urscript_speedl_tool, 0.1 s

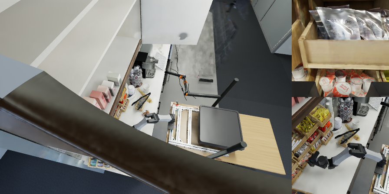R -350 1440 498, -97 4 23, 23 1 97, 24. Camera 1719, 0 84 54, 100 0 0

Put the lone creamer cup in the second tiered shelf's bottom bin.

speedl(in_tool([0.002, 0.005, 0.070, 0.00, 0.00, 0.00]), a=5)
rq_move(193)
